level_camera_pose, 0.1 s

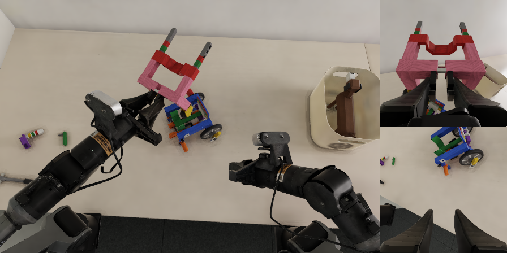R 118 637 152, -52 78 35, 85 48 20, 26. L -78 528 270, 62 21 75, 78 -23 -58, 28. Camera 878, 0 93 37, 100 0 0
R529659288448578535585548520026 L480632318562521575578477442028

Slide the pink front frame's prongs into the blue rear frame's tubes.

R536671285465590526590525535025 L470636324551534579586488450000
